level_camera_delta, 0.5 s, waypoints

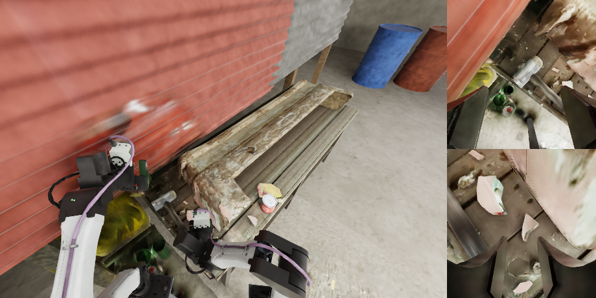R -84 809 307, -11 51 85, 99 3 11, 37. L -306 546 390, 8 53 84, 100 0 -10, 87. Camera 869, 1 71 70, 100 -1 0

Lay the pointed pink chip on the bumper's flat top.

R497504502495549496499 L500500500
